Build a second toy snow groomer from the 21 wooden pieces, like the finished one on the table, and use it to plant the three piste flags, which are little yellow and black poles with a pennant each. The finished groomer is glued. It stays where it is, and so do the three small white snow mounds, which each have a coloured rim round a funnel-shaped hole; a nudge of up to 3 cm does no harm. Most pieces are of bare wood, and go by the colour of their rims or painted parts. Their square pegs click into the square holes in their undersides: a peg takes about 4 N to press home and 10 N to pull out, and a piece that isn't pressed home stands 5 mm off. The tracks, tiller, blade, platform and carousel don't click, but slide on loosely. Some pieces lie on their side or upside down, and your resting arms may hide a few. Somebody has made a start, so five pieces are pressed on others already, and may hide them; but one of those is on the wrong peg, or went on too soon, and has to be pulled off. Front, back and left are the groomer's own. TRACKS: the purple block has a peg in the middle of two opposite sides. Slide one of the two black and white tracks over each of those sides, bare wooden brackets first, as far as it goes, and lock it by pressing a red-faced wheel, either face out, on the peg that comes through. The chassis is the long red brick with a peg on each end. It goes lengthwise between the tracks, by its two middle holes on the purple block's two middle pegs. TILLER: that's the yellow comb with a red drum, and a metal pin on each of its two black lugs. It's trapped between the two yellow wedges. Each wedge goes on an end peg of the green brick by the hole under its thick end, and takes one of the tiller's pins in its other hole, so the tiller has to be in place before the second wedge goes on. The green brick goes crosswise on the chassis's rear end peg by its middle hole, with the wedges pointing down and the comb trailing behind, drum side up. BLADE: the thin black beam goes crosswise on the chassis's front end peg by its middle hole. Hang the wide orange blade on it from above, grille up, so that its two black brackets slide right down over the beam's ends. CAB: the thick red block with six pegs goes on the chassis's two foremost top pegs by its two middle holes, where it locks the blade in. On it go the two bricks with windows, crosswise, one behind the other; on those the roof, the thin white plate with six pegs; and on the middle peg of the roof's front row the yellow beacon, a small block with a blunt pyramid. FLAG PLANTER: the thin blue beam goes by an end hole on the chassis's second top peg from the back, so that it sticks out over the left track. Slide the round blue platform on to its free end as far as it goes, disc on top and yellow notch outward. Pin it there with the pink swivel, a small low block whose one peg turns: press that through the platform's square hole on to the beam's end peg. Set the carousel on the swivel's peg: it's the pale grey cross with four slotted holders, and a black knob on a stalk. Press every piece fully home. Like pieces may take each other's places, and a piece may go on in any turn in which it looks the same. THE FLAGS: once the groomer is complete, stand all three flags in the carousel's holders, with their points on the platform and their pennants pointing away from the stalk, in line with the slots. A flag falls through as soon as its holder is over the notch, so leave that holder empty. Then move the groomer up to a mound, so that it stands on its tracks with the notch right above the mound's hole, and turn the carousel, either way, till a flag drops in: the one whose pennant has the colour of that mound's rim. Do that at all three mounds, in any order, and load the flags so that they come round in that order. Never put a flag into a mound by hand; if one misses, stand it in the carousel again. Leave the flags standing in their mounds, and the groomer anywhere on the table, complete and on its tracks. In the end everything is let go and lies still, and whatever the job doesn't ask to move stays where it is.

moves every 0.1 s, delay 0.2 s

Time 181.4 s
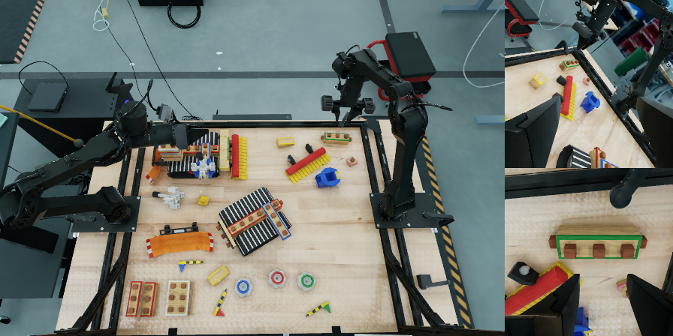C565 R585731402497596474599500490034 L469681363591528530541431440057

R500526494
R500522494
R499518496
R499513497
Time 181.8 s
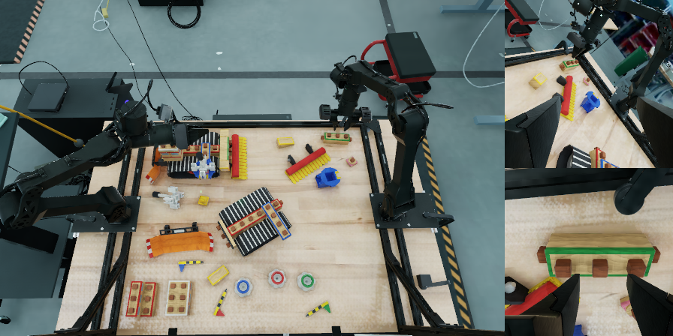C565 R585741400498597474599500490034 L469681363591528530541431440057

R500510497
R500506498
R500502499
R500500500500501500466
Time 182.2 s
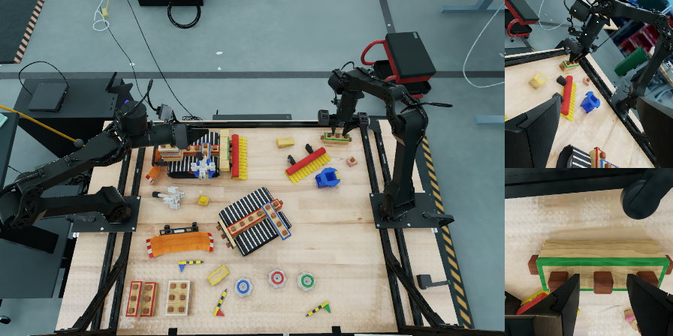C565 R585746398498597474600500490034 L469681363591528530541431440057

R500500500500501500466
R500500500500500500479
R500500499500500500488
R500500500500500500488
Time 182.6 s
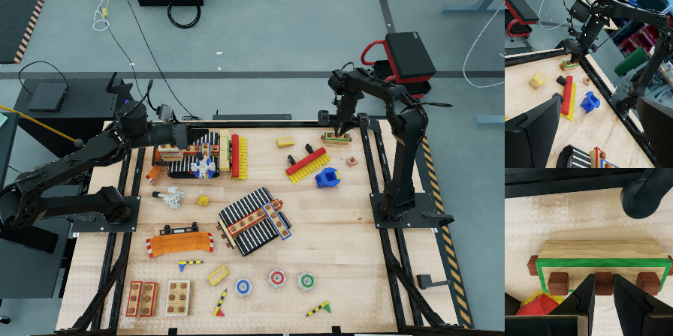C565 R585746398497597474599500489013 L469681363591528530541431440057

R500500500500500500488
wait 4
R500493500 L508502490496502506495
R500485499 L516505481492505512495
R496475498501498502490 L525515471491507518500
